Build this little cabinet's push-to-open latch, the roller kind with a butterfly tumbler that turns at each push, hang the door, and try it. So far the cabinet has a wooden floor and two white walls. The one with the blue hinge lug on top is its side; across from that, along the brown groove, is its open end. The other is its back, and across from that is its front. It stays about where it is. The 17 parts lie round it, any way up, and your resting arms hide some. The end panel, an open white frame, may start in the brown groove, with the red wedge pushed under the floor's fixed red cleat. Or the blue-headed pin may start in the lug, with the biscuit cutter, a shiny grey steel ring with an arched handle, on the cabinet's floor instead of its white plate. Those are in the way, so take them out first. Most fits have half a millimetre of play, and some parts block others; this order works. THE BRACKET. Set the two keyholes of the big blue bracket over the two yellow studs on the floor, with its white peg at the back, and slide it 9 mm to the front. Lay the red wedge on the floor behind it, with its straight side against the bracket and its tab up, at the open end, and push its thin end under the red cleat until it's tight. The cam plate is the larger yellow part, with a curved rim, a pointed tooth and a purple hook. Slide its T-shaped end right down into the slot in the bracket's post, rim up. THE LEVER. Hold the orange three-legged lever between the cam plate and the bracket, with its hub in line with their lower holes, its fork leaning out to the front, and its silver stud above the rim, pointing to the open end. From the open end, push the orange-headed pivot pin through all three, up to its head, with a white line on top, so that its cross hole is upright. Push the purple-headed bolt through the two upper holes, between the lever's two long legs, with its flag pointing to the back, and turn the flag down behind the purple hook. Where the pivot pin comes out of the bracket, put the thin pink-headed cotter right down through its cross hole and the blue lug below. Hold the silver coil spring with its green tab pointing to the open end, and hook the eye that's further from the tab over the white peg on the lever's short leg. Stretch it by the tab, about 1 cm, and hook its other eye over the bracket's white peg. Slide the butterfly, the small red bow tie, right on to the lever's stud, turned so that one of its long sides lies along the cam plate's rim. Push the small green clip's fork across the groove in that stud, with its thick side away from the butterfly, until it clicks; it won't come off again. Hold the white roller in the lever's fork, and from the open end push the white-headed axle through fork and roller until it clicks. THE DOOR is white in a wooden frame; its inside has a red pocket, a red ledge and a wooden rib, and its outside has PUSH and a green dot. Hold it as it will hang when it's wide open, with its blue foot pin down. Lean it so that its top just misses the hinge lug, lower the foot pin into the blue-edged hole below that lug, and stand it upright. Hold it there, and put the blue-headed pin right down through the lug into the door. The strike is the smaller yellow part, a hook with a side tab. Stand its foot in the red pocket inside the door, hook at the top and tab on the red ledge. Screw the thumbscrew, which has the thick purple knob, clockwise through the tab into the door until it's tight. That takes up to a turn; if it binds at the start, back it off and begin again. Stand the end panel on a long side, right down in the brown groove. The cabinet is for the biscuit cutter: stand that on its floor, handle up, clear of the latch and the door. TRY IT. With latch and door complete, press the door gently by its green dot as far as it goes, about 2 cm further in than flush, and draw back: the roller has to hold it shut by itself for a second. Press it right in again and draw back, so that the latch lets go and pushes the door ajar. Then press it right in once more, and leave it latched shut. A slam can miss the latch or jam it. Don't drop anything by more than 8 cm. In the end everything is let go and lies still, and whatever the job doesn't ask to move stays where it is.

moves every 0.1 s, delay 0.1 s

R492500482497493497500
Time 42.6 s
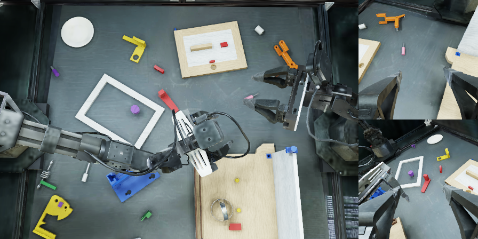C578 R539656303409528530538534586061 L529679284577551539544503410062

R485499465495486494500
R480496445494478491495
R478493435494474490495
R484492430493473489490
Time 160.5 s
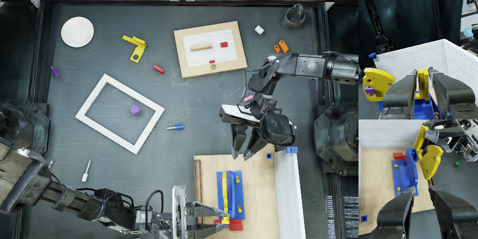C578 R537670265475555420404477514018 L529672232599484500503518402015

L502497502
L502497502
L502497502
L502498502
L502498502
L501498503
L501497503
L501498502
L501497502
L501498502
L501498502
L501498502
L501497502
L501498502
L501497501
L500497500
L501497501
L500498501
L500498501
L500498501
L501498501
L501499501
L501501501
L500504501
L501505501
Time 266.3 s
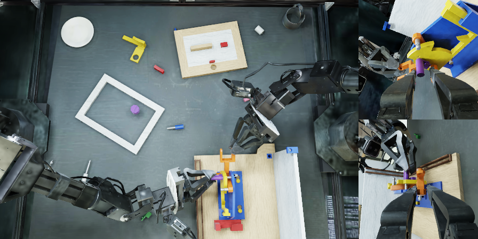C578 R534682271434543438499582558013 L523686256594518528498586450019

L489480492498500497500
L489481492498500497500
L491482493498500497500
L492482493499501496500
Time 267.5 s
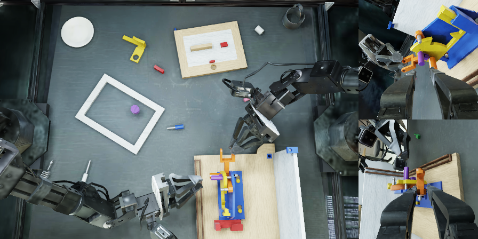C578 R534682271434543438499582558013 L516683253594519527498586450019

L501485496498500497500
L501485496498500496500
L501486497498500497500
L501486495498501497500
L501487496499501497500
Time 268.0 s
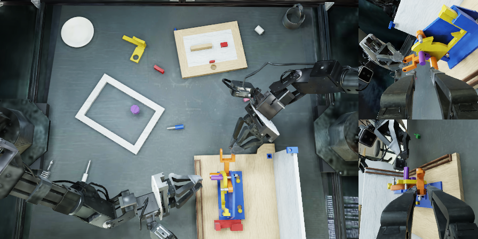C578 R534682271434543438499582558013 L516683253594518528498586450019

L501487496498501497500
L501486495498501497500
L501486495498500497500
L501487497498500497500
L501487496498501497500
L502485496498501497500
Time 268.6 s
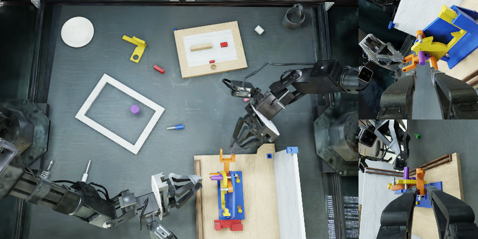C578 R534682271434543438499582558013 L516683253594518528498586449019

L501487496498500497500
L501487497498500497500
L501486496498500497500
L501486495499501497500
L501486496498500497500
L501486496498500497500
L502486496499501497500
L502485495499501497500
L502485496498501497500
R500500500500500500514 L501486496498500497500
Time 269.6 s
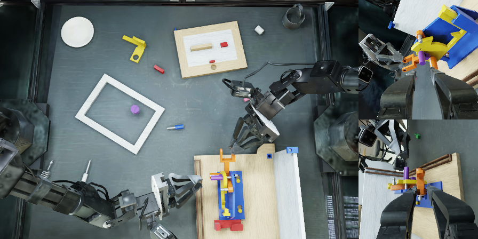C578 R534682271434543438499582558013 L516683253594518528498586449019

L501486495499501497500
L502486496499501497500
R499500500500501500496 L502486496499501497500
L501486495498501497500
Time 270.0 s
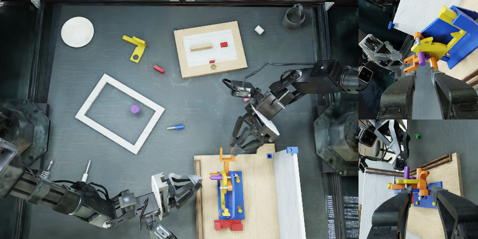C578 R534682271434543438499582558025 L516683253594518527498586450019

L501486496498500497500
L501486497498500497500
L501485496498500497500
L502486496499501497500
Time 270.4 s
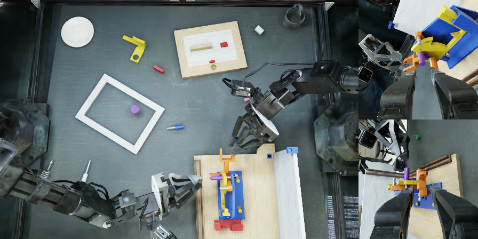C578 R534682272434543439499582558022 L515683253594519528498586449019

R505497504 L501486495499501497500
R510495508 L502486496499501497500
R508496508 L502485496498501497500
R508496508 L501486496498500497500
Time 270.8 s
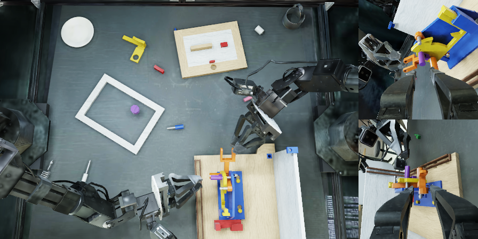C578 R535681273434543439499582558022 L516683253594518527498586450019

R509496506 L501486497498500497500
R509495507 L501485496498500496500
R508496507 L502486496499500497500
R507497506 L502485496499501497500
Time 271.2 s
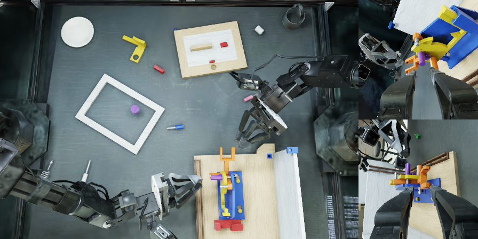C578 R538679275434543439499581558022 L516683253594518528498586450019

R506497505 L502486495498501497500
R507497505 L501486495498501497500
R505497505 L502486496498501497500
R504499503 L501486495498501497500
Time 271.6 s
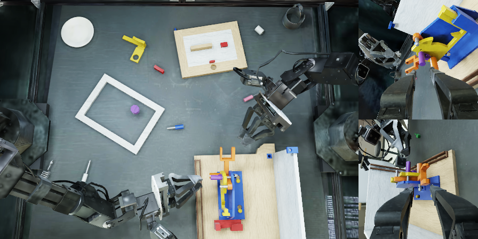C578 R540678277434543438499581558022 L516683253594518528498586450019

R502500501 L501486495498501497500
L501486496498500497500
L502486496498500497500
L501486496498500497500
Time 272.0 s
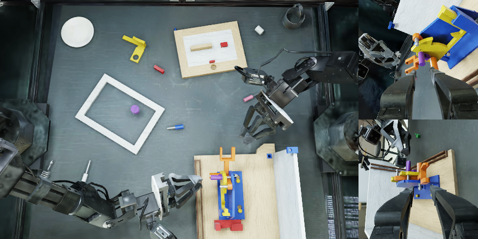C578 R540678277434543438499581558022 L516683253594518528498586450019

L501485495498501496500
L502486496498501497500
L502486495498501497500
L501486495498500497500
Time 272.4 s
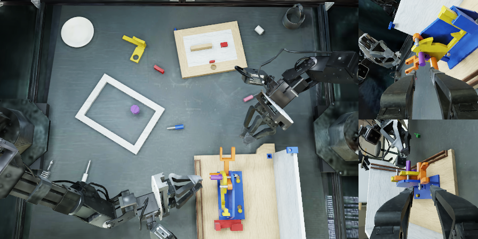C578 R540678277434543438499582558022 L516683253594518527498586450019

L501486496498500497500
L502486496499501497500
L502486496499501497500
L501485495498501497500
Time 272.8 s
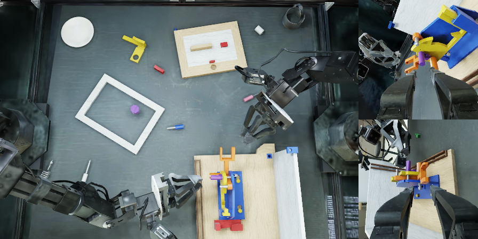C578 R540678277434543438499582558022 L516683253594518528498586449019

L501487496498500497500
L501486496498500497500
L502486495498501497500
L502486496499501497500
L501486495499501497500
L501486496498500497500
L501486497498500497500
L501486495498501497500
L501486495499501497500
L501486495498501497500
L501486495498501497500
L501486496498500497500
R501488503502498499500 L499487511494494493500
R502476505505497499500 L496488527490488490500
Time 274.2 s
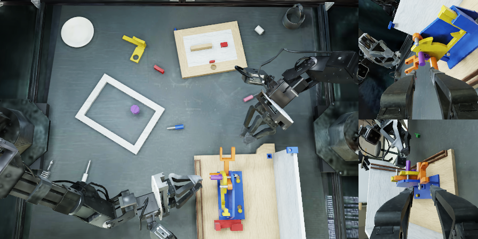C578 R541678277434543438500582557022 L515683254594518528499586449019

R505489518518489497500 L493491544486482487500
R508508530529482494500 L492495556485478487500
R511523540535479490504 L490497563484476486505
R511528544537478489500 L489499562484476486505
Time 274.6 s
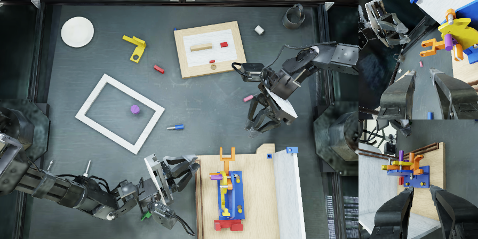C578 R544678283448561440495568573022 L513682268588511545523575437020

R510528546537478489505 L487500562484476486505
R510528545537477490500 L487500561485476486500
R508526545537477490500 L488500552487479488500
R506524546538477491500 L490499544489482489500
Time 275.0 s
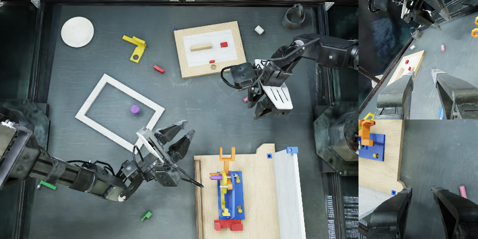C578 R551690300476591465477529593027 L508684292571510570555554436024

R503519540533479493500 L496497524493490493500
R501516534528482494500 L501494509497496495500
R497507522517489498500 L503494499499499497500
R495500510508494500500 L504493497
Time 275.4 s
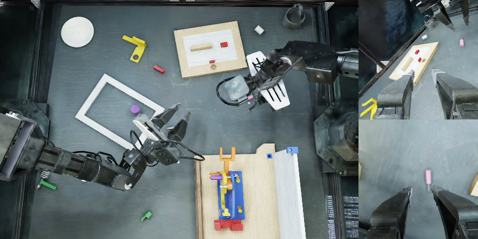C578 R554697310489599491460504592027 L506684299565511575563548439024

R494497505503498501500 L504493498
R494497503 L504493497
R494496502502499502500 L504493497
R493496501502499502500 L504493497
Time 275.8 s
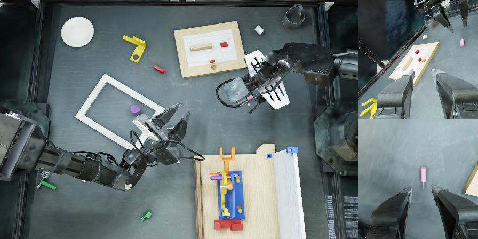C578 R554698312490599494458502591027 L506684299565511575563548439024

R493495502502500502500 L504493497
R492495502502500503500 L504493497
R493495502502499503500 L503494498
R493495501501499503500 L503495498
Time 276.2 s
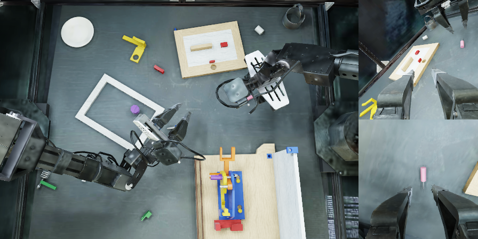C578 R554698312490599494458501591027 L506684299565510575563548439024

R493495501 L503494498
R494496501 L503495498
R494496502 L502495498
R494495502 L502495498
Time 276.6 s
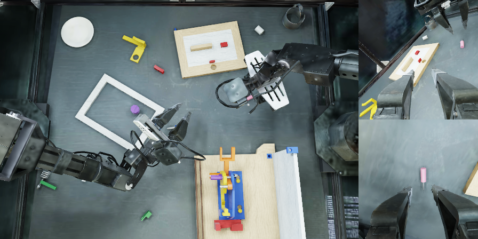C578 R554698312490599494458501591027 L506684299565510575563548439024

R495495502 L503495498
R494495502 L503495498
R494495502 L502495497
R494495502 L502496498
R495496502 L502495497
R494495502 L503495498
R495496502 L503495498
R495496502 L503495498
R495496502 L503495498
R495496502 L503495498
R496497501 L503495497
R497498500 L502496497
R498498500 L502496498
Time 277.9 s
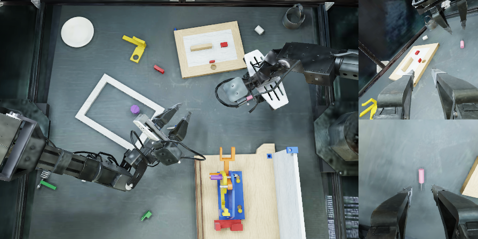C578 R553697312488599495457500591027 L506684299565510575563548439024

L503495498
R497507500 L503495498
R496515499 L502495498
R497516498 L502496497
R500517496499500498500 L503495498
R502517496498500497500 L502496498
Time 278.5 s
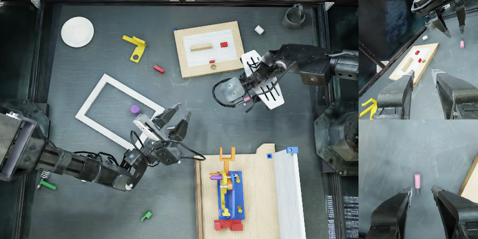C578 R551700313487599496458498591027 L506684299565510575563548439024

R502516496 L503495498
R503513496 L503495498
R503512496 L502496497
R504513495 L502494498
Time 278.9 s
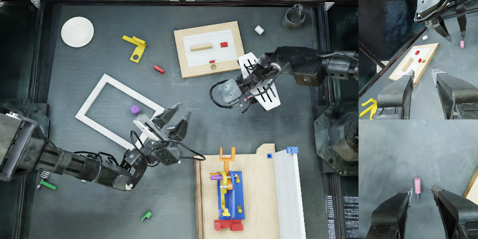C578 R550704313487599495458499591027 L506684299565510575563548439024

R503513495 L503495498
R503513495 L503495497
R504510496 L502495498
R505507496 L503495498
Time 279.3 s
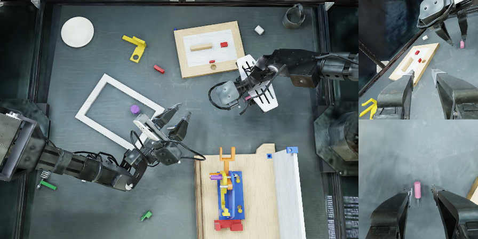C578 R549706313487599495458499591027 L506684299565510575563548439024

R505505496 L503495498
R505505496 L502496498
R505505496 L503495497
R505505496 L503495498
R505505496 L502495498
R505505496 L502496498
R505505496 L503495498
R504504496 L503495497
R504504496 L503495498
R504504497 L503495498
R504503497 L502496498
R504504497 L502495498
R504503498 L503495498
R503503497 L502495497
R504503497 L502496498
R503503497 L503495498
R503503498 L503495498
R504503498 L503495497
R503502498 L502496498
R503503497 L503495498
R503502498 L503495498
R503503498 L503495498
R503502498 L502495498
R503505498 L503495497
R503509497 L503495498
R503508497 L502496498
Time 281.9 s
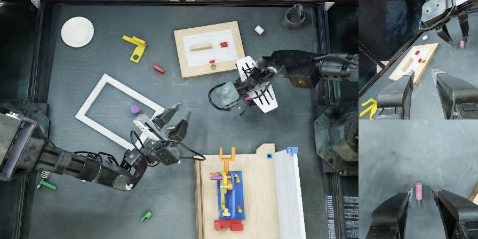C578 R550708312488599495458500591027 L506684299565510575563548439024

R503509497 L503495498
R503510497 L503495498
R504509496 L502495498
R503506496499500499495 L502496498
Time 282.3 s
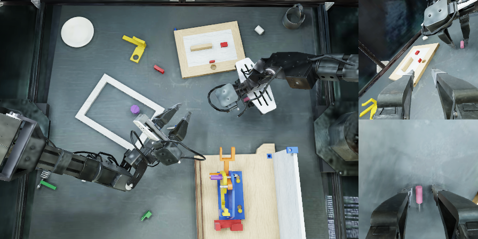C578 R550710312488599495458500591027 L506684299565510575563548439024

R503503497499500499495 L502495498
R503502498499500499490 L502495498
R503502498499500499490 L503495498
R504503498499500499490 L502496498
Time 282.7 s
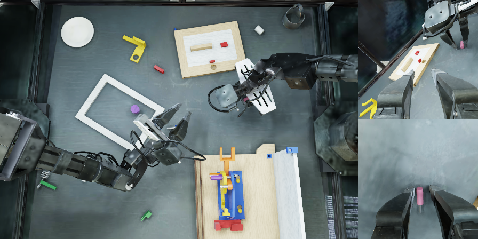C578 R550710312488599494458500591015 L506684299565510575563547439024

R503503498499500499493 L502496498
R504503498500500499494 L502495498
R504503499500500499495 L502496498
R504503499500500499495 L502496498
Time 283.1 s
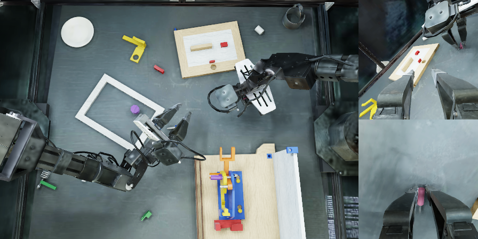C578 R549710311488599494458500591009 L506684299565510575563547439024

R504503499500500499495 L502496498
R504502499500500499505 L501497498
R504503499 L501497498
R504503498 L501497499
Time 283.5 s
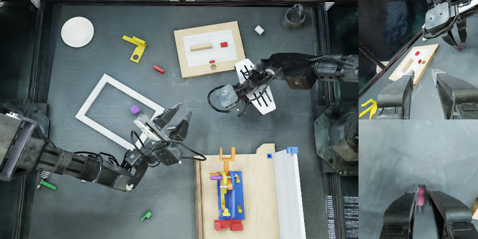C578 R549710311488599494458500591009 L507683299565510575564547439024

R504503498 L500498500
R504503498 L500498500
R504502499 L500498500
R504503499 L500498500
R504503498 L500498500
R504503499 L500498499
R504503498 L500498500
R504486499499503499500 L505507506
R503469499498505499500 L511516512
R494469501492520501500 L513523517
R485478504488534503500 L513528521
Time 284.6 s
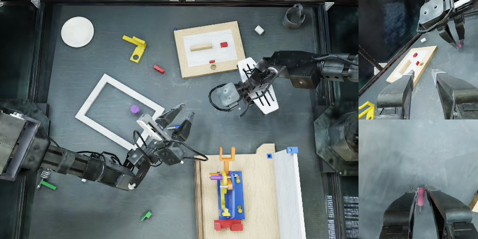C578 R550704310488599491466505594009 L509686300566509575564546438024

R482487507485542503500 L508520515
R481491507484544503500 L503512509
R480493506484544502500 L501507504
R479493506484544502500 L500507502
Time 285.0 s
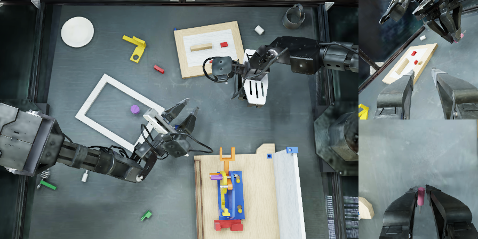C578 R544701311478596481518523596009 L511689303566509575564546439024

R478493507484544503500 L500507502
R479493508485544503500 L500506503
R479493509485544503500 L500504503
R480493508485544503500 L500502502
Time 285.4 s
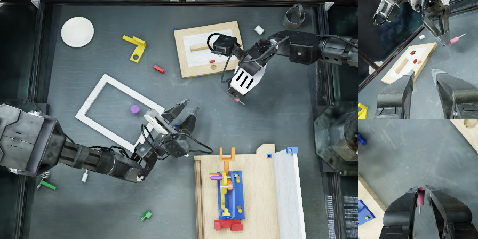C578 R537699312467592479559538571009 L511690303566509575564547439024

R481494507484544503500 L500502503
R483495507484544503500 L500502502
R484495507484543503500 L500502502
R484494506485543503500 L499502502
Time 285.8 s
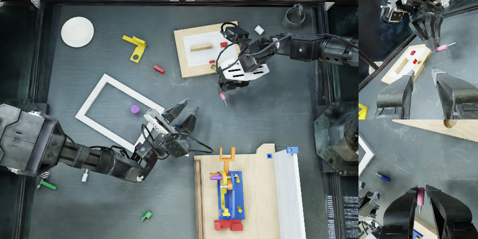C578 R530697315453587484585549521009 L512690303566509575564546439024

R483493505485543503500 L499503502
R483493503485542503500 L499502502
R486494502487536502500 L499502502
R488494502490530502500 L499502502
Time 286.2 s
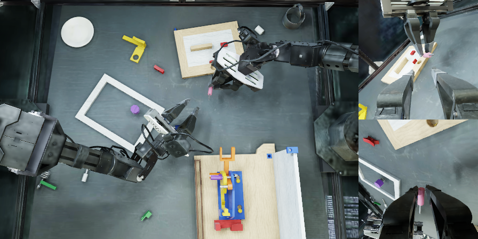C578 R523695317445584495579549463009 L512690303565509575564546439024

R494496501495516502500 L499502501
R498497500499505501500 L499502501
hold
R501499500 L499501502
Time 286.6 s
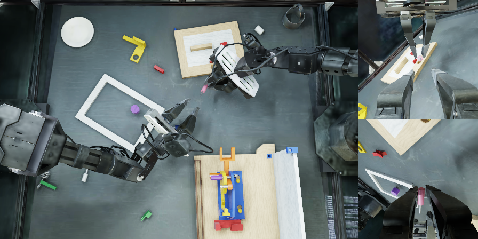C578 R521694318444583500569547445009 L512691304565509575564547439024

R502499499
R502499499
R502499499
hold
R501498501
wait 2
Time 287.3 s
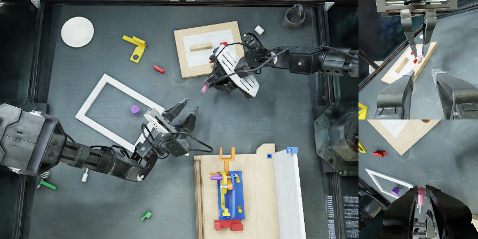C578 R521694318444583500569547445009 L511691304565509575564547439024

hold
L506502507499501502500
L510503515
L509502515
L509501513500500502500
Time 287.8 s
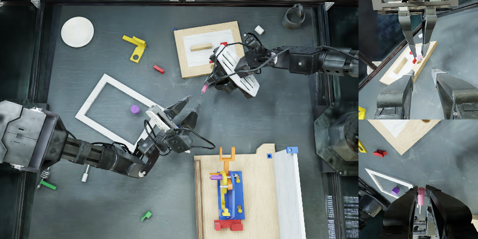C578 R521694318444583500569547445009 L513692307565511575563547438024

L510500509
L509501508
L509500508
L509500507
